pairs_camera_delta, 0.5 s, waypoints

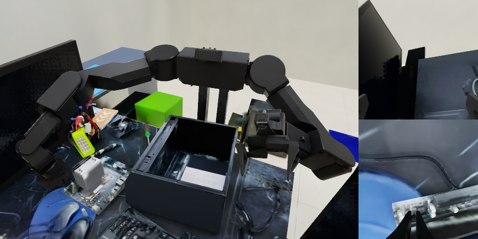R -447 253 884, 14 70 70, 55 -65 53, 5. L 203 127 541, -32 74 -59, -87 2 49, 99. Base. Camera 744, 0 -83 -56

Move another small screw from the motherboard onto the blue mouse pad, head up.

R: position x=-10 y=+3 z=-22 rotation rx=+0.8 ry=+8.0 rz=+12.3 grip=-5 | L: position x=+0 y=+0 z=+0 rotation rx=+0.0 ry=+0.0 rz=+0.0 grip=-1 | base forward=+0 left=+0 turn_left=+0.0
